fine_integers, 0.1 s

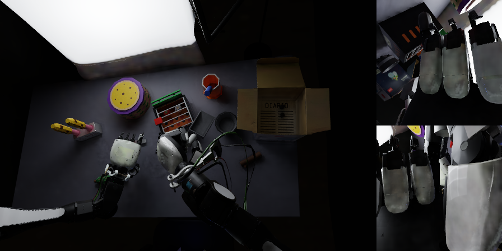R 415 -115 199, 17 1 -98, -47 -88 -9, 17, tips 40 92 66, 43 49 71, 22 73 5, 37 71 -9, 48 71 -25. L 412 113 59, 15 -42 -89, 94 -21 26, 88, tips 39 -131 73, 40 -15 78, 22 -72 11, 34 -72 -3, 47 -70 -18. Camera 312 -245 867, 22 19 -96, 0 -98 -20
41533,-11462,19907,-29810,7597,-2568,1716,4030,9221,6619,4278,4883,7132,2212,7345,472,3673,7132,-906,4825,7056,-2540,41160,11349,5912,21433,16250,-1944,8841,3883,-13054,7316,3955,-1498,7819,2196,-7231,1090,3440,-7169,-331,4708,-7019,-1809

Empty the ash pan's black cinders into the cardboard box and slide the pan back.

37981,-10691,17846,-30123,5383,-3856,0,4034,9237,6621,4278,4873,7135,2212,7345,472,3669,7131,-910,4825,7056,-2540,41162,11356,5915,21437,16252,-1938,9300,3900,-12991,7321,3975,-1563,7815,2195,-7231,1089,3439,-7168,-332,4704,-7019,-1813
